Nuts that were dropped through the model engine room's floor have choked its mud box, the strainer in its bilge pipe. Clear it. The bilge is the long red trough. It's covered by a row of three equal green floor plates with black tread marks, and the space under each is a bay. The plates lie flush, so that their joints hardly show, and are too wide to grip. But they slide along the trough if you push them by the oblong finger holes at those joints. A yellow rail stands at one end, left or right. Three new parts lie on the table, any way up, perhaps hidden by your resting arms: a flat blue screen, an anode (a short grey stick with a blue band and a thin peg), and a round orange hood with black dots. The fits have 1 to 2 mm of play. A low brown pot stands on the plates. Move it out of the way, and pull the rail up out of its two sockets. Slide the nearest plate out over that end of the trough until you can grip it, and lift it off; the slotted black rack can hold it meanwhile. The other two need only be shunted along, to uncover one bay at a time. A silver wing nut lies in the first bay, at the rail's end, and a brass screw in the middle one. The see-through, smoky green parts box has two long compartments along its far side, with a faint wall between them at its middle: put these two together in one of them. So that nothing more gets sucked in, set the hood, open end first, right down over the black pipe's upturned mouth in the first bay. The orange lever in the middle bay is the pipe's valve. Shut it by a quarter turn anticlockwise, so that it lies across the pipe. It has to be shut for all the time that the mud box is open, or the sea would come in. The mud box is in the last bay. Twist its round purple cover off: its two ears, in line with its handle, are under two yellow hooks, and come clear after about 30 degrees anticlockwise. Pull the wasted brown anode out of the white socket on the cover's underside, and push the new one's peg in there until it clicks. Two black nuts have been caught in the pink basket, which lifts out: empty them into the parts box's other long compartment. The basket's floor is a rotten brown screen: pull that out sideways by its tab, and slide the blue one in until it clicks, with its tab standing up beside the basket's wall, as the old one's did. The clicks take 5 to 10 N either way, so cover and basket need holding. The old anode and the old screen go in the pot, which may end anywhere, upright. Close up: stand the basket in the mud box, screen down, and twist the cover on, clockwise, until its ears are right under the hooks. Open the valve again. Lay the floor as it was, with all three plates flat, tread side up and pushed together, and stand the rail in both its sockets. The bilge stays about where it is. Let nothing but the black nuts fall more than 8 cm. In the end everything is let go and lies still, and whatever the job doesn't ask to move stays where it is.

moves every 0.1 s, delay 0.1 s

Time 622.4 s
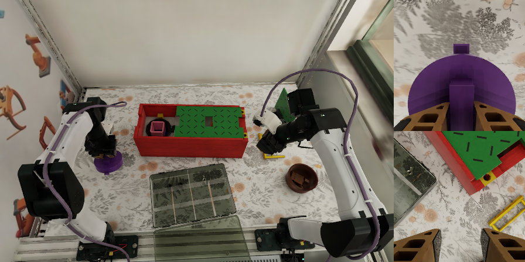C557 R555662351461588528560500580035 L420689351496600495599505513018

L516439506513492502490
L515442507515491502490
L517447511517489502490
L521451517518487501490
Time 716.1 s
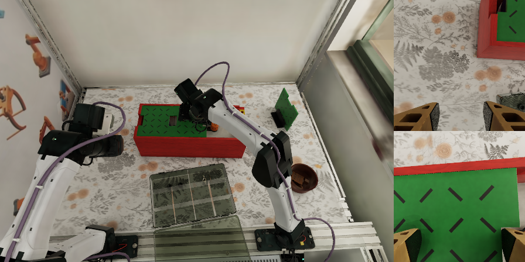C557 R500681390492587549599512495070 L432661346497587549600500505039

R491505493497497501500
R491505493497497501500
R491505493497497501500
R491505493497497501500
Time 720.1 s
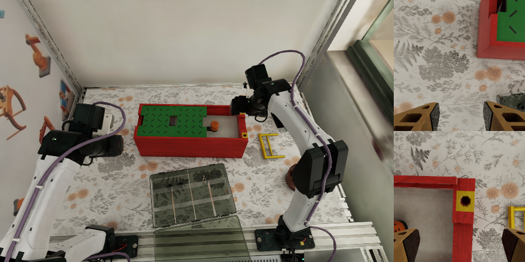C557 R553675392489590541599511503053 L432661346497587549600500505039

R549478502513493499500
R549478502513493499500
R544478501513493499500
R544478501514493498500
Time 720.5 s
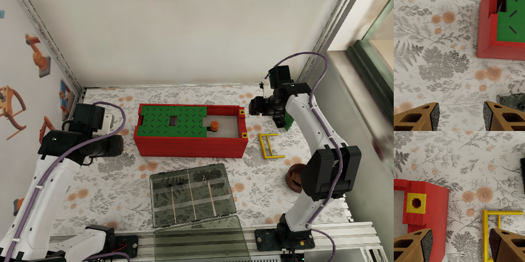C557 R568675393488589544599511506050 L432661346497587549600500505039

R544478501514493498500
R547478500514493497500
R549477501515494496500
R549478500515494496500
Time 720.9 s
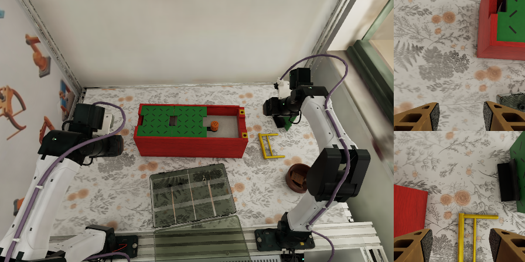C557 R581676394487587547599510509050 L432661346497587549600500505039

R547478500515493495500
R545481500515493495500
R541485501514493494500
R535489501513494495500
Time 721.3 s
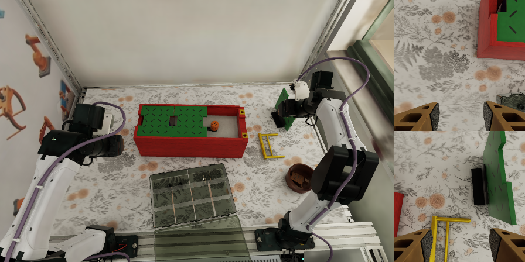C557 R594677395488585552599507511050 L432661346497587549600500505039

R525488501512495495500
R520491502511495496500
R517493503509496496500
R518494503509497497500
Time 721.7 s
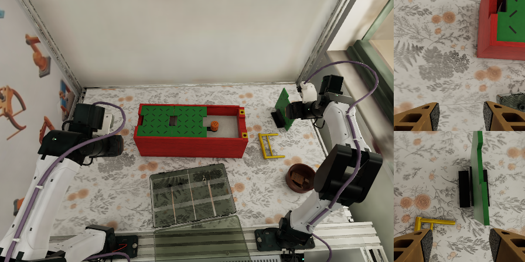C557 R600678395488582556599504515050 L432661346497587549600500505039

R518495503508498497500
R517498502507498497500
R516499502506498497500
R513497501506498498500
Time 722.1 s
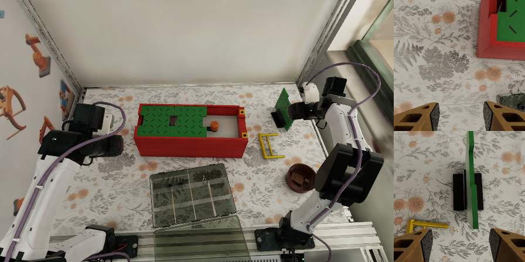C557 R603679396489581558599502516050 L432661346497587549600500505039

R512497501506499498500
R512498502506499498500
R511498502505499498500
R511496502505499499500
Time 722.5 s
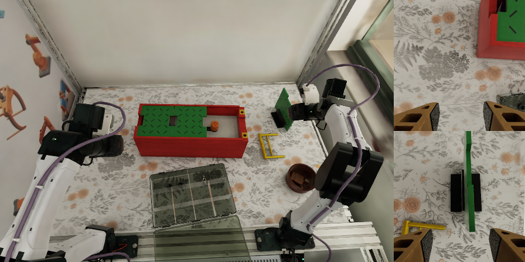C557 R604681397489580559599502517050 L432661346497587549600500505039

R510494500505499499500
R510492499505499499500
R510491499505499498500
R510491499505500498500
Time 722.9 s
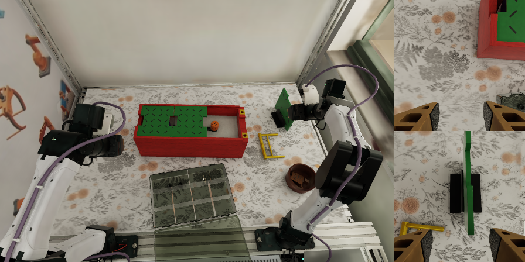C557 R604682398488580559598502517050 L432661346497587549600500505039

R510491499505500499500
R510491499505500499500
R510492499505500499500
R510492499505500499500
R510492499505500499500
R510492498505500499500
R509492498505500499500
R508492498504500499500
R505490499504499498500
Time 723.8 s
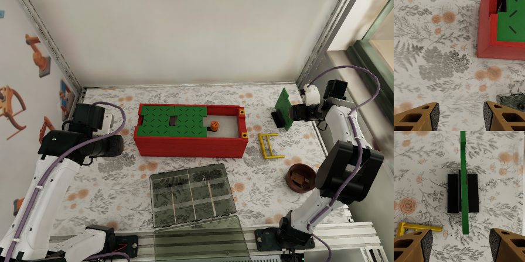C557 R606682397488580559599502517050 L432661346497587549600500505039

R505490499504499498500
R505490499504499498500
R505490499504499498500
R505490499504499499500
R505490499504499499500
R505490499504499499500
R505490499504499498500
R505490499504500498500
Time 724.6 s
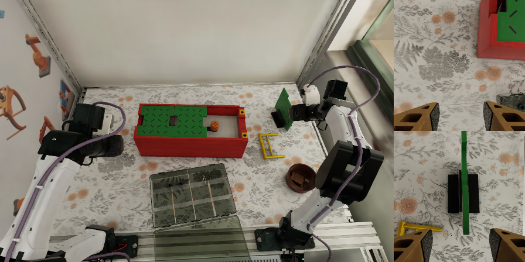C557 R606682397488579560598502517050 L432661346497587549600500505039

R504491499504500498500
R503491499503500499500
R503491499503500499500
R503490499503500499500
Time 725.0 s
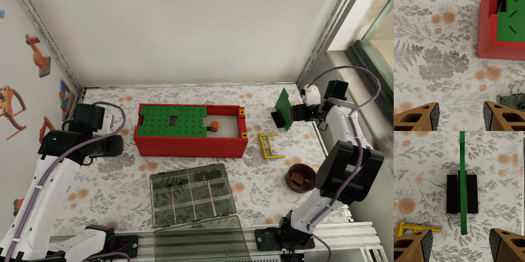C557 R606682398488579560598501517050 L432661346497587549600500505039

R503490499503500499500
R504486498504500498500
R506482498505499498500
R506483498505500498500
R505483498505500498500
R502486499504500498500
R500489500503499499500
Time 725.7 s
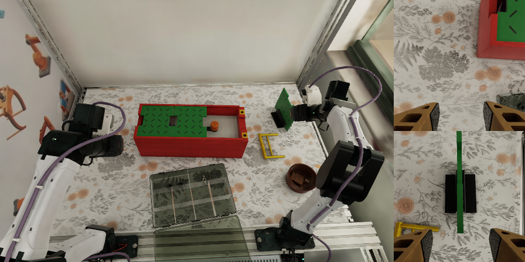C557 R607682397488579560599501517050 L432661346497587549600500505039

R500491500503500499500
R500490500503500499500
R500490500503500499500
R501490499503500499500
R501491499503500499500
R501490499503500499500
R500490500503500499500
R500490500503500499500
R501490499503500499500
R501490499503500499500
R501490499503500499500
R501490500503500499500
R501490499503500499500
R501490499503500499500
R501490500503500499500
R500490500503500499500
R500492501503500499500
R500494502503500499500
R500498505503500499500
R500503507503500499500
R499508510
R498512511
R497512511
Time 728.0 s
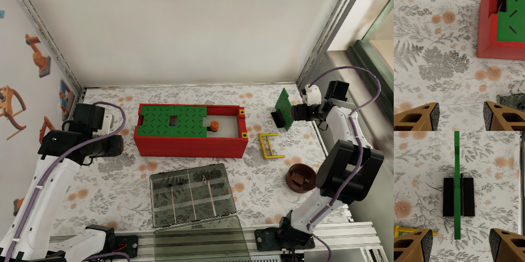C557 R607684400489578562598500518050 L432661346497587549600500505039

R497509509
R499506508
R500505508
R500507508
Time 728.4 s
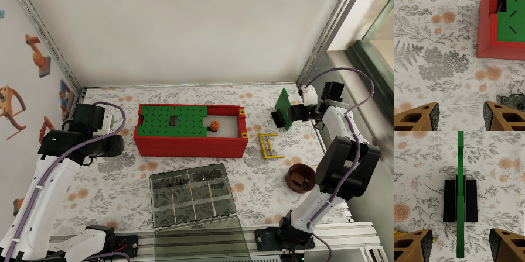C557 R606687402488578562598500519050 L432661346497587549600500505039

R500505506
R500504505
R500503505
R500502504
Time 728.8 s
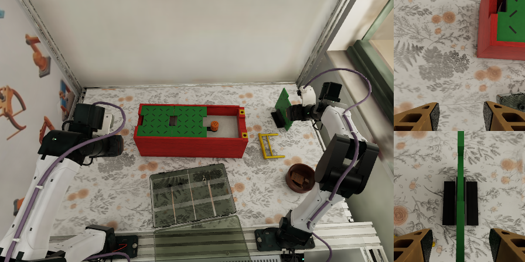C557 R606688403488578562598500519050 L432661346497587549600500505039

R500502503
R501501502
R501500502
R501501501
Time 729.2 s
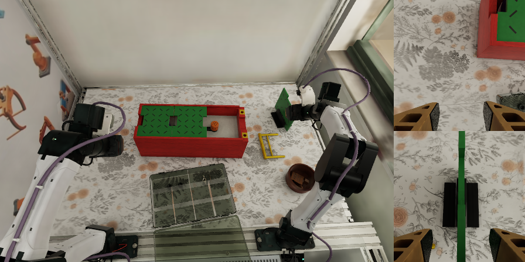C557 R606689404487577562598501519050 L432661346497587549600500505039

hold
R502501500
hold
hold
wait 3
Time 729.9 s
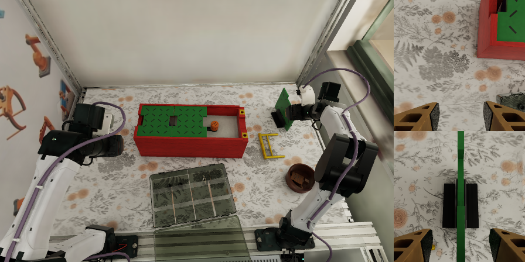C557 R606689404488577562598500518050 L432661346497587549600500505039

hold
hold
hold
hold
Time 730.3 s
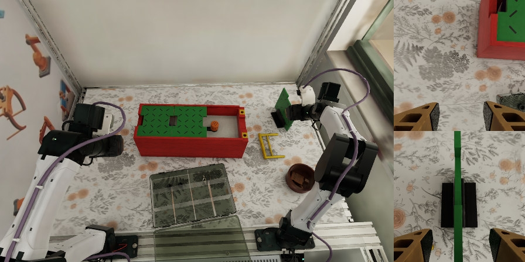C557 R606689404489577562598500517050 L432661346497587549600500505039

hold
R499499500501499500460
R499499500501499500460
R499499500501499500470
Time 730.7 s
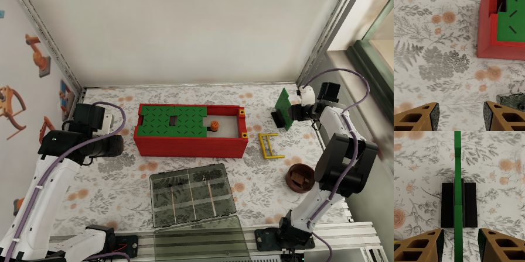C557 R606689404489577562598500517021 L432661346497587549600500505039

R500498501501499500489
R500497501501499500494
R500497501501499500494
R500497501501499500494
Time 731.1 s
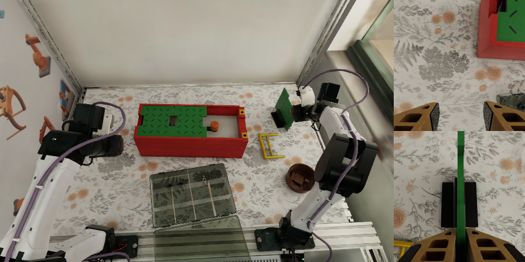C557 R606689404489577562598500517006 L432661346497587549600500505040

R500497501
R500497501
R500497501
R500497501
R499498501
R499497501
R500497501
R500497501
R499498501
R500497501
R500498501
R500497501
R499497501
R500497501
R500493501
R500489501
R500480501
R500470501
R500456501
R499448500
R498446498
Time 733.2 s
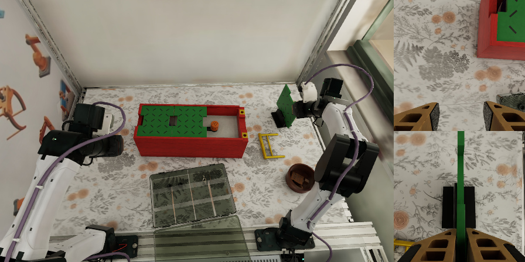C557 R606681405489577563598500517006 L432661346497587549600500505040

R497448495500500501494
R493457490500502505494
R490466486500503508494
R485474482502506515494
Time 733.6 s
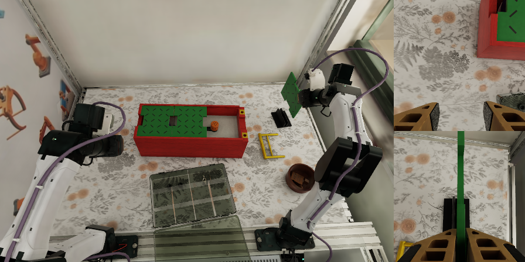C557 R607669406490576565599499517006 L432661346497587549600500505040

R480471480506508519494
R477466479510509522494
R477464481512509523494
R479462487515509524494
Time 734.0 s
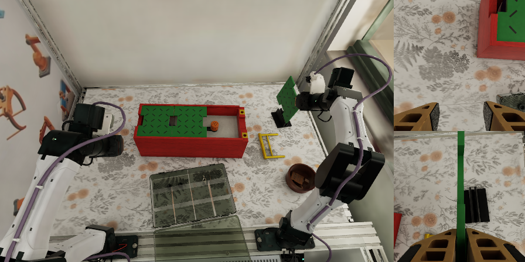C557 R600668399481574564598519508006 L432661346497587549600500505040

R480464489515509525494
R480465488514509526494
R479463488514508527494
R480462488514507527494
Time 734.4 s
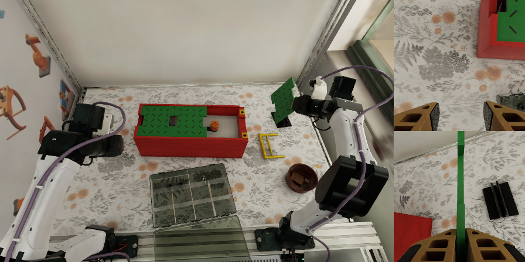C557 R595667394472566570592539500006 L432661346497587549600500505040

R480461488514505526494
R479461488513504526494
R478462487512503527494
R477462485511502528494
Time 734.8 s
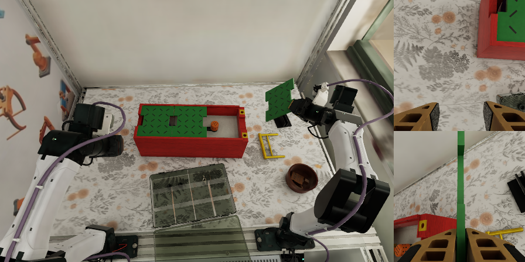C557 R588663389461553575576564494006 L432661346497587549600500505040

R477463484510501528494
R477465484509499527494
R478468484508498526494
R477475482507496526494
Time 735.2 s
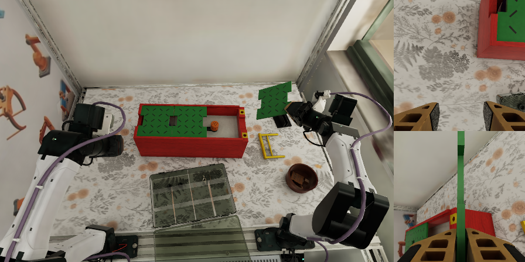C557 R583660385452542577558581492006 L432661346497587549600500505040

R477481480506495527494
R476486480505494526494
R477486481504494525494
R477487481504492523494
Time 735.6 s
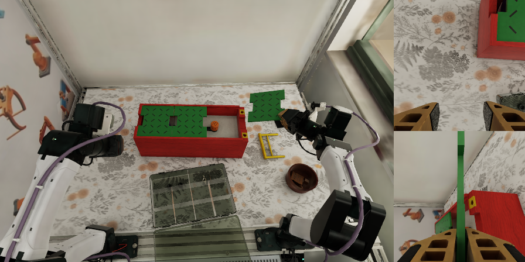C557 R576664379441531575534593488006 L432661346497587549600500505040

R475488480504491523494
R481484485505492516494
R484486486505492513494
R485485488506492510494
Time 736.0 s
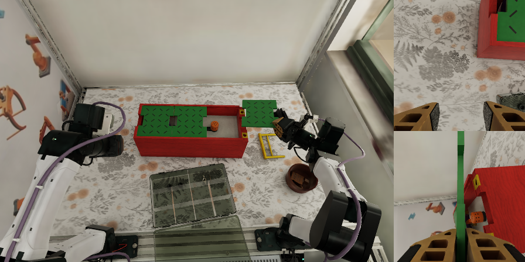C557 R571667374433519571511598484006 L432661346497587549600500505040

R484492487505492509494
R486496489504493507494
R489495492505494505494
R492496494505495503494
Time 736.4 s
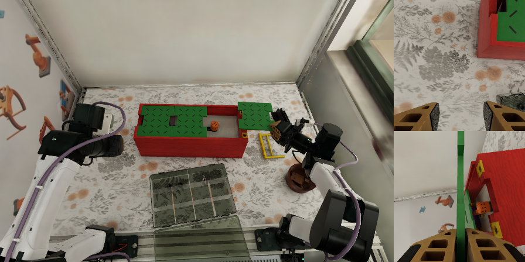C557 R567669371428513568502599483006 L432661346497587549600500505040

R493498495504496502494
R494498496504497501494
R495499497504497501494
R496500498504497500494
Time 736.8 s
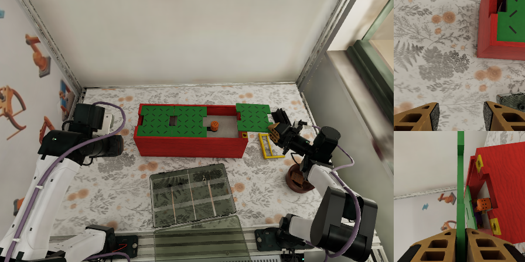C557 R566671370427511568500599484006 L432661346497587549600500505040

R496500498504498500494
R496497497504498499494
R496495497504498499494
R497494498504498499494
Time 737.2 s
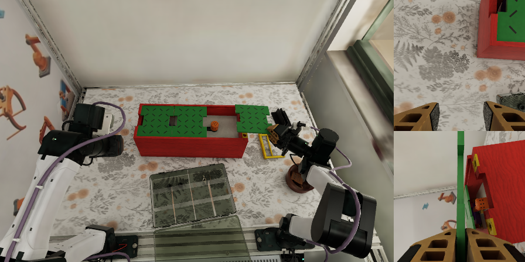C557 R566672370427511567499599484006 L432661346497587549600500505040

R497494498504498499494
R497495498503498499494
R497495498503498499494
R497496498503498500494
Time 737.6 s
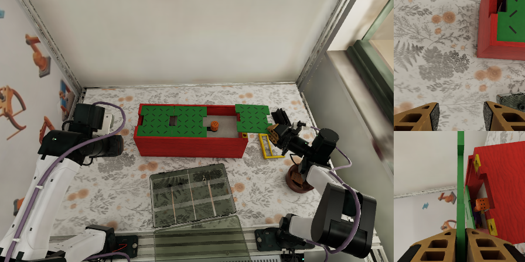C557 R566672370427510567500599485006 L432661346497587549600500505040

R497496498503498500494
R497496498503498499494
R497495497502498499494
R497495497503498499494
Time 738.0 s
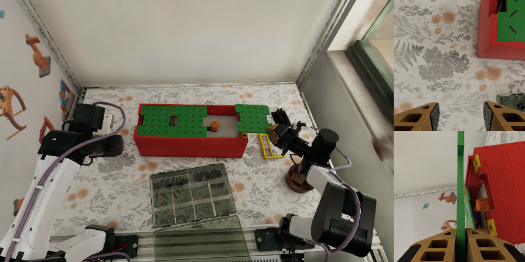C557 R566672370427510567499599485006 L432661346497587549600500505040

R497495497503498499494
R497495497503498499494
R497495497503498499494
R497495497503498499494
R497495498502498499494
R497495498
R498496499
R499496499
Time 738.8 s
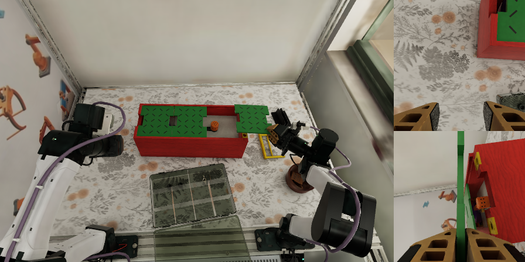C557 R566672370426510566499599485006 L432661346497587549600500505040

R499496499
R499496499
R499496499
R499496499
R499496499
R499496499
R500497500
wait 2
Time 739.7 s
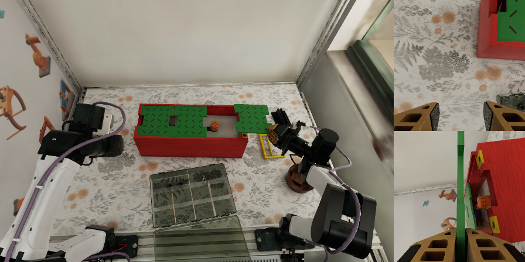C557 R565671369426509566500599486006 L432661346497587549600500505040

hold
R501501500
R501502500
R502507500501500500494
R502512500
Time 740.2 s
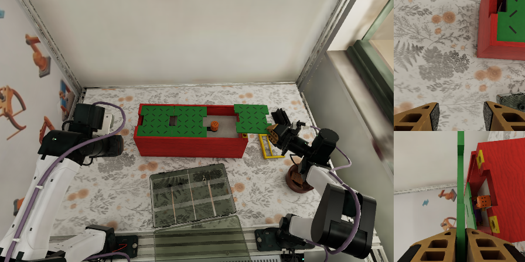C557 R565671369425509566501599487006 L432661346497587549600500505040

R503516500501499500494
R504518501
R504515501
R504512501
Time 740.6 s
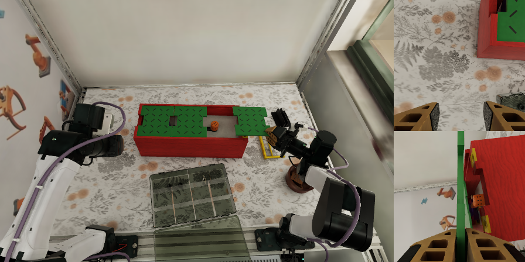C557 R565675369424509565500599487006 L432661346497587549600500505040

R504511500
R505513500502501500494
R505512500
R505510501
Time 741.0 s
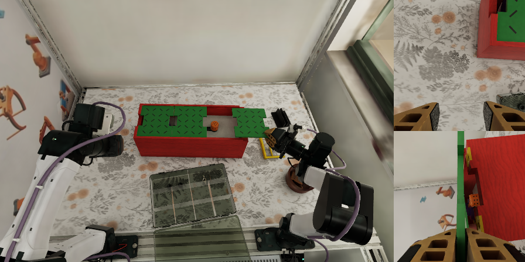C557 R565677369424508564501599488006 L432661346497587549600500505040

R505506501
R505505501
R505506501
R505507501
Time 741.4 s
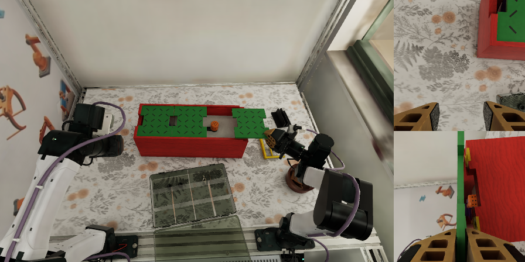C557 R565677369423507564502600491006 L432661346497587549600500505040

R505507501498502502494
R505507501498502502494
R505507500497502502494
R505507500497502502494
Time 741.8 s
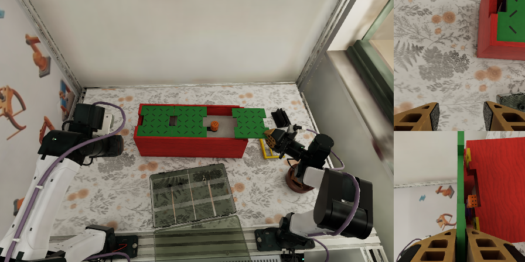C557 R565678369423507564502600492006 L432661346497587549600500505040

R505507500497502502494
R505507500497502502494
R505507501497502502494
R505507501497502502494
R505507501497502502494
R505507501497502502494
R505507501497502502494
R504506500497502502494
R502503500
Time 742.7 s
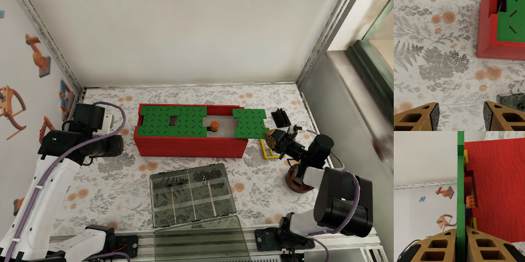C557 R566679369424507564501599490006 L432661346497587549600500505040

hold
hold
hold
R501501501
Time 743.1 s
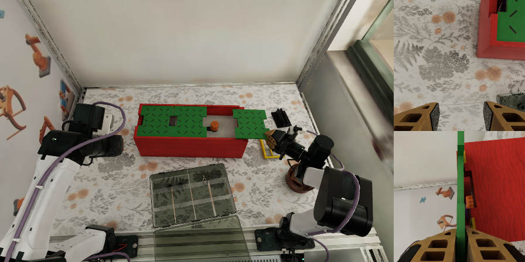C557 R566679369424507564500599489006 L432661346497587549600500505040

R501501502
R502501505
R502501507
R503501510
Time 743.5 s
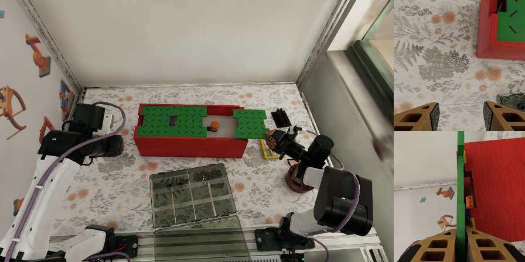C557 R566679369424507564500599490006 L432661346497587549600500505040

R504500513
R504500515
R504500515
R503500513
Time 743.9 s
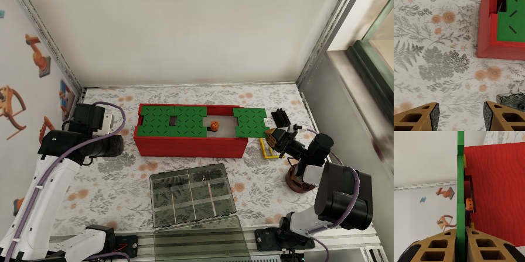C557 R566679371424507564501600490006 L432661346497587549600500505040

R503500511
R502500509
R502501508499501500494
R502502508501501500494
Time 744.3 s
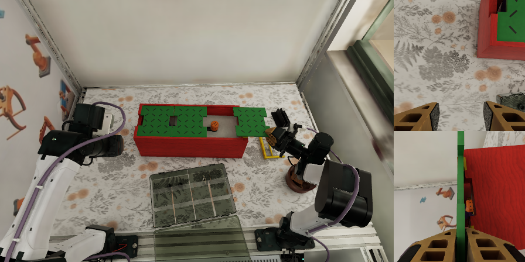C557 R567679372423506564501600491006 L432661346497587549600500505040

R502504508502502500494
R502505507503502500494
R502506506504503500494
R502506506504503500494
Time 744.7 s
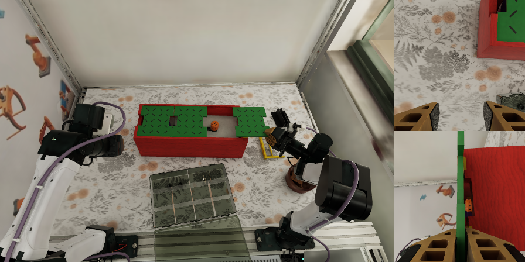C557 R566680372422504563501600494006 L432661346497587549600500505040

R502506506504504500494
R502505506503504501494
R503504505502504501494
R503503505501504501494
